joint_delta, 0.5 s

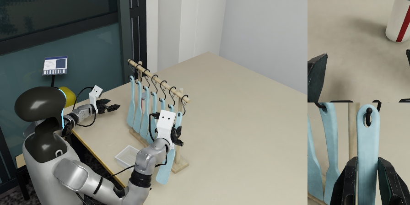R joints -41 -41 -17 -18 41 67 16, 393 -173 267, 91 39 -12, 40 -91 5, 20. L joints -42 35 21 62 -15 1 -31, 447 331 81, 98 -1 -18, 2 -99 14, 82. Camera -218 -757 957, 54 62 -57, 76 -65 0

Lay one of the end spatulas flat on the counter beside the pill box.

R345367575696552621644480
